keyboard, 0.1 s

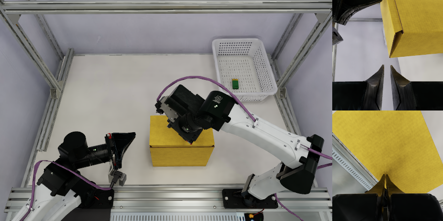R 57 712 323, -33 92 23, 57 0 82, 0. L -116 708 322, 93 19 31, -14 98 -17, 9. Camera 954, -1 86 51, 100 1 0

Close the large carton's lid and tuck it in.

L> a3 r3 x1
